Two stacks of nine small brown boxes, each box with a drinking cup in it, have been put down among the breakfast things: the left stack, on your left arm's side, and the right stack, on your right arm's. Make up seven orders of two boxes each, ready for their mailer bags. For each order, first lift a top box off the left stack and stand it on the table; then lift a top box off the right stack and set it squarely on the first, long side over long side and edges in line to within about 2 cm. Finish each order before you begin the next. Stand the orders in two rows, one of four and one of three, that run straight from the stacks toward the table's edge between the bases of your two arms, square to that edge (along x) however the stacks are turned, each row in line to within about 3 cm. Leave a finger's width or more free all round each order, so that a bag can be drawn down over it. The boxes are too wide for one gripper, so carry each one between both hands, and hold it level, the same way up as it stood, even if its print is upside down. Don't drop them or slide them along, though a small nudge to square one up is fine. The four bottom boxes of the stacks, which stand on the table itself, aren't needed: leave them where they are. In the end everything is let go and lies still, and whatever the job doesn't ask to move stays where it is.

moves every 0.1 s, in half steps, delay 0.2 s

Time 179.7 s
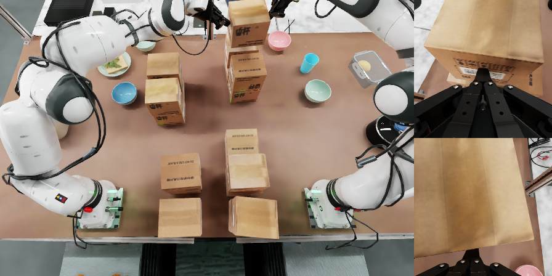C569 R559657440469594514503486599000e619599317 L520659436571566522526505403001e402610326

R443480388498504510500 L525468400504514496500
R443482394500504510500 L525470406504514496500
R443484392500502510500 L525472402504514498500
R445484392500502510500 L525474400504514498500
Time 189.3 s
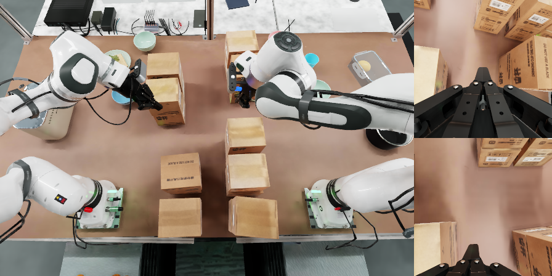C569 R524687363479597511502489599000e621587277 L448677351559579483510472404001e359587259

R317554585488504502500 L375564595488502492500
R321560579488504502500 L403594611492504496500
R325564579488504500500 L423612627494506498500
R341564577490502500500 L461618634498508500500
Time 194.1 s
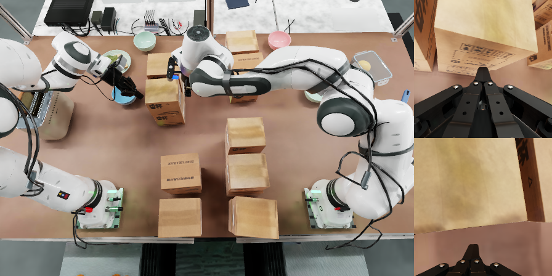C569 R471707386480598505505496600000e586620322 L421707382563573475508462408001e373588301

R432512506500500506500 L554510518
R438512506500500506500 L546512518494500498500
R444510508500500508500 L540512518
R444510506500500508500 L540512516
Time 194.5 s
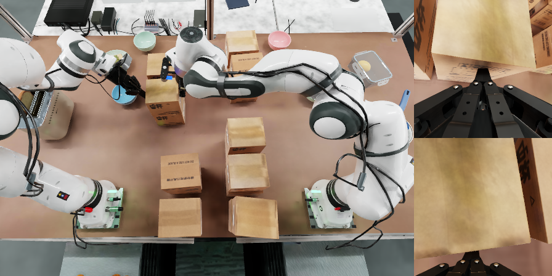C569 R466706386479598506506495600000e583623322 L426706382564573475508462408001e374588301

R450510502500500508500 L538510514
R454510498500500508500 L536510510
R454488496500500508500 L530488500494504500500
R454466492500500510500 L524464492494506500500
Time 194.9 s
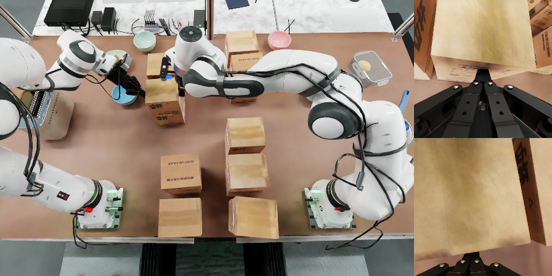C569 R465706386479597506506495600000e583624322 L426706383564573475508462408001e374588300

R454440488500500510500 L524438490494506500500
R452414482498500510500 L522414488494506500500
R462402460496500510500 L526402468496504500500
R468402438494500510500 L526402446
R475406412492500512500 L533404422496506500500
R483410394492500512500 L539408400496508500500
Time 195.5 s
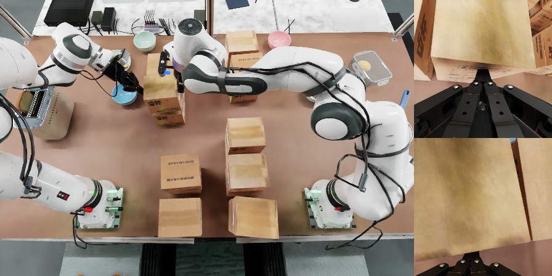C569 R465697386478597507506494600000e584621320 L426698382563573475508462408001e372587295

R493424384492500512500 L549422392496510502500
R499436384494500512500 L553436392496510504500
R499452398494500512500 L549450404498510506500
R495468412496500512500 L545468418498508506500
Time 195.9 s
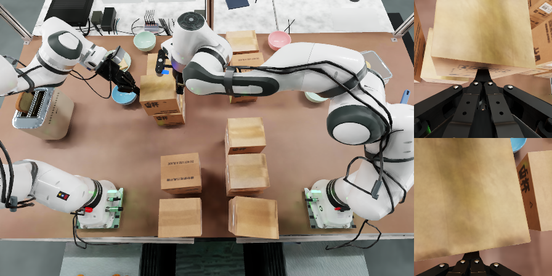C569 R467686375478597506507495600000e588612314 L428686371563573473506461408001e367585282

R492478428496500512500 L542480432498508506500
R488484440496500512500 L538488444498506506500
R484486450496500512500 L534490456498506506500
R480484458496498512500 L530492464500504506500
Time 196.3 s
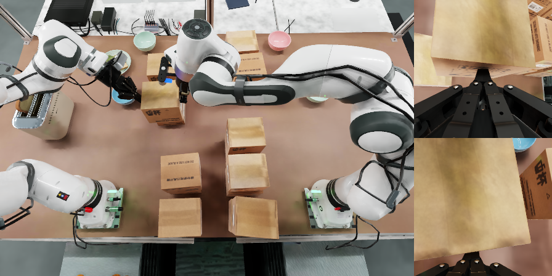C569 R471682363478597507507495600000e594604308 L432682361561574472504462408001e363585272

R476484464494498512500 L528492472500504506500
R474484466494498512500 L528494476502502506500
R474482468494498512500 L528494478502502506500
R472482468496498512500 L528494478502502506500
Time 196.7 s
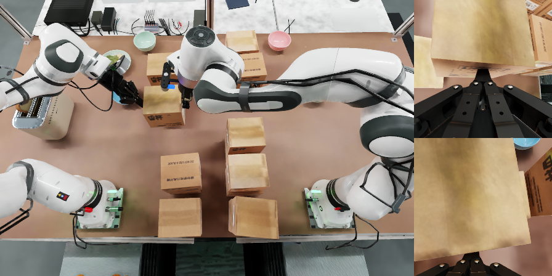C569 R473683359478597507507495600000e596601305 L434682356560574470503461408001e363585269

R472480468496498512500 L528494480
R468480474496500512500 L524492484
R466478478496500512500 L524490490
R462478482494500512500 L522490494
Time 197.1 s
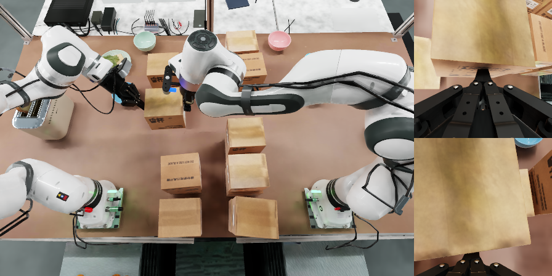C569 R474684356478597507506495600000e598600303 L435683354559575470503461408001e362585267

R460478486494500512500 L524490496
R460478486494500512500 L522490496
R460478486494500512500 L522490496
R460478486494498512500 L522490494
R460478486494498512500 L522490494
R460478486496498512500 L522490494
R460478486496498512500 L522490494
R460478486496498512500 L522490494
R460478486496498512500 L522490494
R466480472496498512500 L528492482
R472484458496496512500 L536494468502504504500
R484494434496494512500 L550504444502504506500
R491500416496492512500 L562510426502504506500
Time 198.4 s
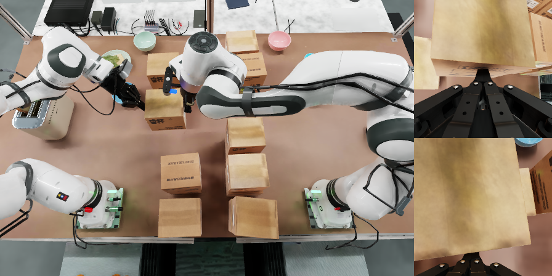C569 R475684355478597507506495600000e598599302 L436683353558575470503461408001e362586266

R488494428496494512500 L558504438
R492502434496492512500 L564514442
R496512440498492514500 L574522446500500498500
R492512450498492514500 L570520456
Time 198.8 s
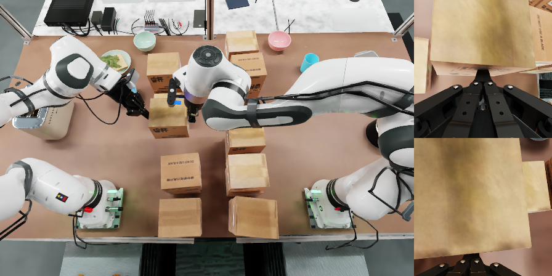C569 R479688346479598506504495600000e601596298 L439687344554578469502462407001e361586263

R488526464498490514500 L568538470498502498500
R484534478498488512500 L566550484498506498500
R478538486498488512500 L564558496498508498500
R472548496498490512500 L560574504498508498500
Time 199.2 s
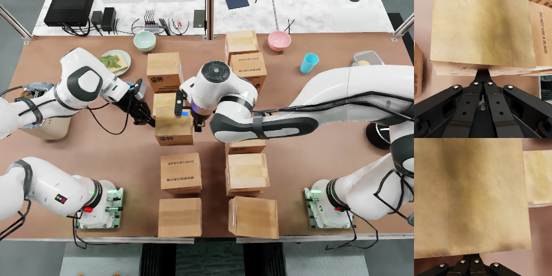C569 R484696340479598506502495600000e604594295 L445694338554579470502463407001e361586263

R464560500498492512500 L556584510496508498500
R456568506498492510500 L552590510496508498500
R450578508500492510500 L550596508496508498500
R446584510500494508500 L548600506496506498500
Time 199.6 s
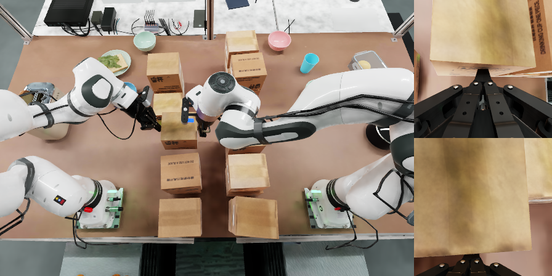C569 R487705339478597505502495600000e604594296 L448703338553579469501463407001e365585269

R442576506500496508500 L546590504496506498500
R438572500500498508500 L546586500496506498500
R436566494502498508500 L546580500498506498500
R436544494502498510500 L548558502498506496500
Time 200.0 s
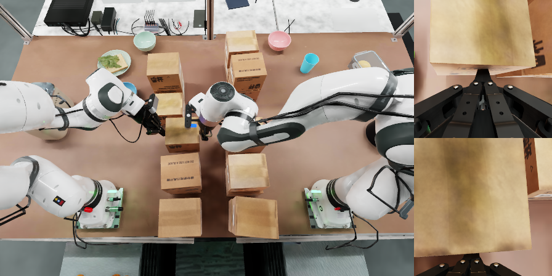C569 R488718340479598504500496600000e600597301 L449717338553579468500463407001e372585280

R436538490502498510500 L550550498498506496500
R436530490502498510500 L550542496498506496500
R436528490502498510500 L552538496498506494500
R434518492502498510500 L554528498498504494500
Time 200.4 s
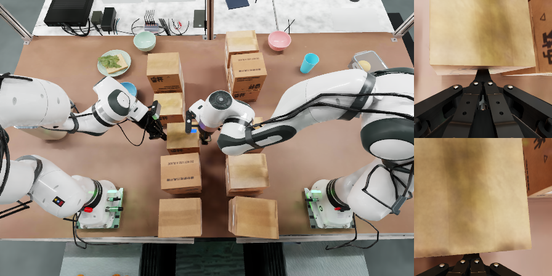C569 R488728339479598504500496600000e596601304 L448727337552579468500462407001e377586287

R434516494502498512500 L552526500498504494500
R434512496502498512500 L554524502498504494500
R434512496502498512500 L554522504498506494500
R434506498502498512500 L554516504498506494500
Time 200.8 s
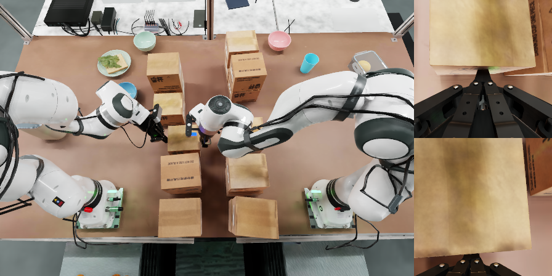C569 R488732338480598504500495600000e594602305 L449732335552579468500462407001e380586291

R434506498502498512500 L556516506498506494500
R434506498502498512500 L558516506498504494500
R432508498502498510500 L558518506498504494500
R432508498502498510500 L558516506498504494500
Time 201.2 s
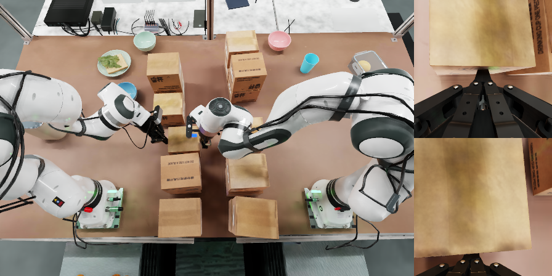C569 R488735337479598504500495600000e593603305 L448734335552579468500462407001e381587293

R432502498502498512500 L558512506498506494500
R432498500502498512500 L558506508498504494500
R434498500502498512500 L558502508498504494500
R436498500502498510500 L558502508498504492500
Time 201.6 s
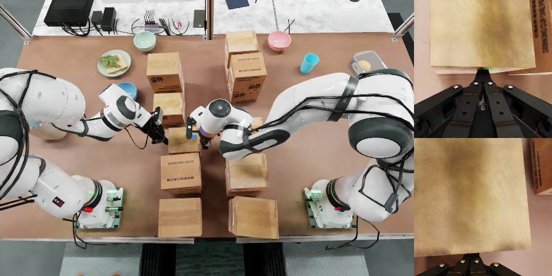C569 R488736337479598505500495600000e592604306 L449736335551580468500462407001e383588294

R436498500502498510500 L558502506498504492500
R436498500502498510500 L558502506498504492500
R436498500502498510500 L558502506498504494500
R436498500502498510500 L556502506498504494500
R436498500502498510500 L556502506498504494500
R436498500502498510500 L556502506498504494500
R436498500500498510500 L556502506498504494500
R436498500500498510500 L556502506498504494500
R462504502500500504500 L536506504498504498500
R490508504500500498500 L516510502500504500500
R508500504500500494500 L498502502
R526490504500500490500 L480492500
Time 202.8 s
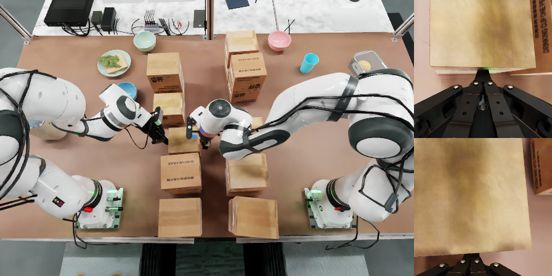C569 R488736337479598505500495600000e592604306 L449736335551580468500462407001e383588295

R528462504500500490500 L472468498
R528432504500500492500 L468442498
R518392512 L482408502500502500500
R512364516 L498384504502500502500
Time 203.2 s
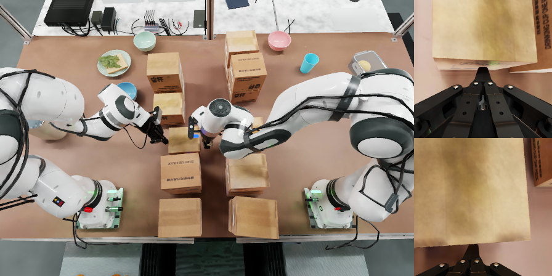C569 R492736338483598505501495600000e594603305 L446736336551580468500463407001e381587293

R514342534 L520372520508498504500
R516334552498494500500 L534370532512498506500
R528338570498492502500 L552384548514496510500
R537346582498492502500 L566398562516496512500
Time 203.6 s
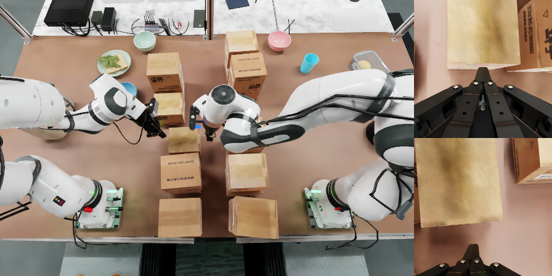C569 R496719343485599506503494600000e601596299 L446722340550582472502466406001e374585283

R557366586496492506500 L581418575516496514500
R571380586494490510500 L589436585518496516500
R593400583492490514500 L597454593520494516500
R609414579494488516500 L605472599520494518500
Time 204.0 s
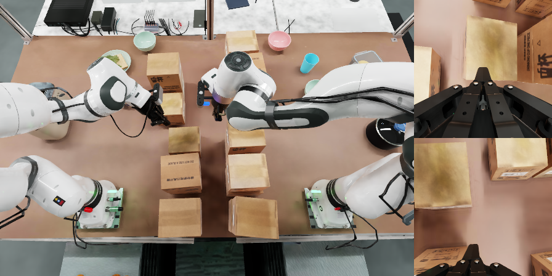C569 R505698356484598507503493600000e611591292 L454706349547586482507476403001e370585275

R624434573494488520500 L613492603516494518500
R632446565494486522500 L619504605514494516500
R636458559494486522500 L625516609512496514500
R636466559496486524500 L627522611512496514500
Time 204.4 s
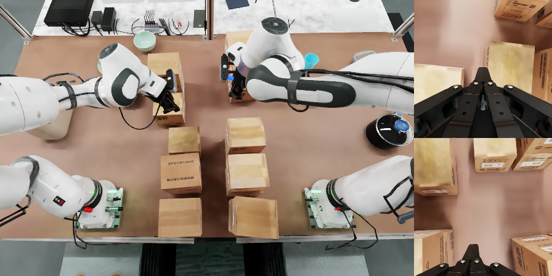C569 R523687371477597504501496600000e619588286 L466698361541591496513490401001e375585278

R632474561496486526500 L627526611508496512500
R628482565496486526500 L629528611504498508500
R622494573496486526500 L627532613
R615504583496486526500 L627536617
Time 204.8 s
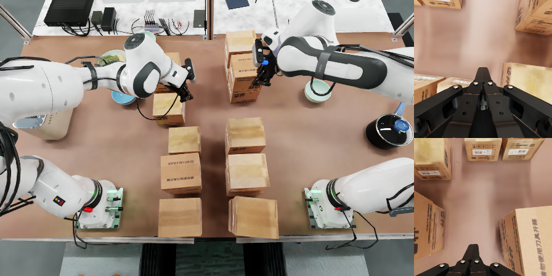C569 R548684382467594501499498600000e626586282 L480697375536593505516499401001e384587291

R599522595498486524500 L623542617
R583540611498486522500 L619546615494502504500
R547566626498486520500 L611550613494502506500
R517582638496486516500 L605554611494502506500
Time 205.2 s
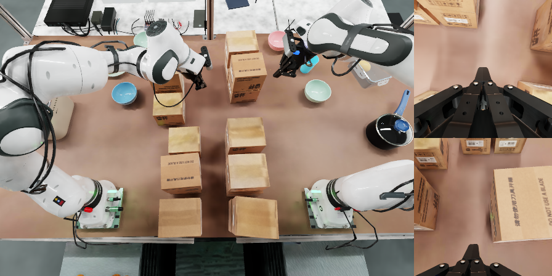C569 R571686393458591499497499600000e629587285 L495698390536593507517501401001e394594305

R481592638496486512500 L597556605496502506500
R457598632498488510500 L591560597496500506500
R443582612500488508500 L577558579496500506500
R441564594502490508500 L564554566496500506500
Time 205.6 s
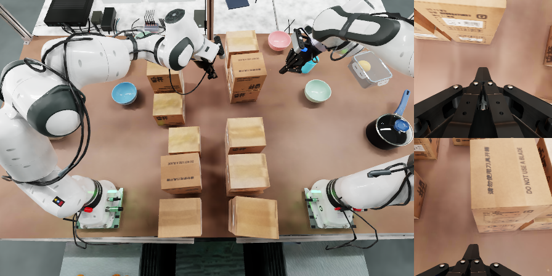C569 R580698407453588497495501600000e627590299 L508701404537593506516500401001e403604318

R446532570504490508500 L546546544496502508500
R452508552506492508500 L530540526496502508500
R460494540506492508500 L518534514498500508500
R464488532506492508500 L512532508498500508500
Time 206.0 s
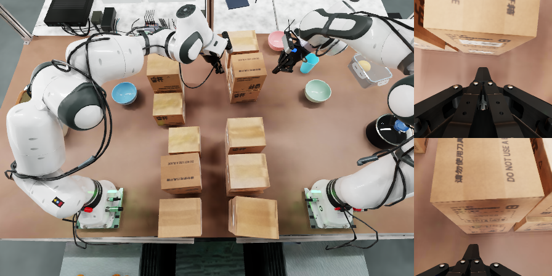C569 R577709416453588495494503600000e624596313 L515704413537593505516499401001e409613325

R466490530504492508500 L508532504498500508500
R466492528504492508500 L506532504498500508500
R470496524504492506500 L508528506498500506500
R478500518502494504500 L510518510
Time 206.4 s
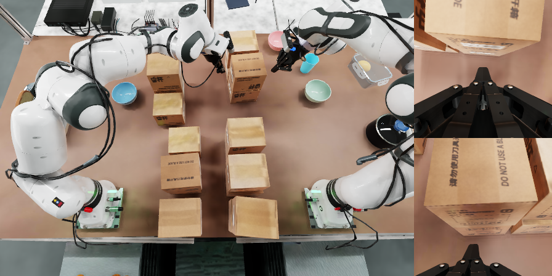C569 R575709417452588496493501600000e623597314 L516705413536593505516499401001e410616326

R486502512 L508508510
R494500506 L504498508
L500494502
R504496498 L498492498
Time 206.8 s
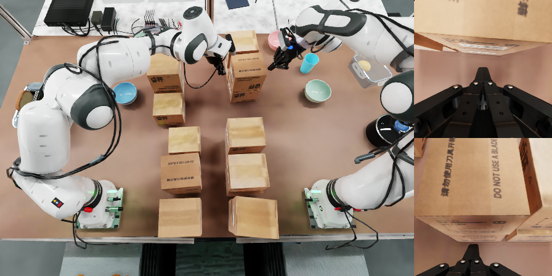C569 R572709420450587495490500600000e622598316 L517709414534594504516498401001e412619328

R504496496 L496494496
R504496496 L496496494
R504496496 L496498494
R504496496 L496498494
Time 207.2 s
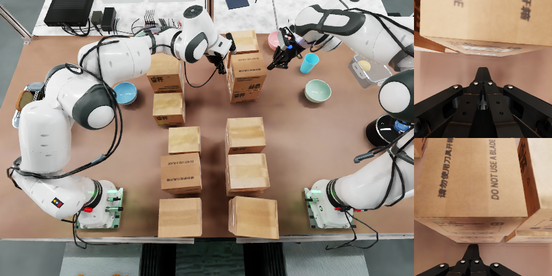C569 R571709421450587495490500600000e622599317 L518708415534594504516499401001e413619328

R504496496 L496498494
R504496496 L496498494
R504496496 L496498494
R502496496 L496498494
R502496496 L496498494
R502496496 L496498496
R502496496 L496498496
R502498496 L496498496
R502500496 L496500498
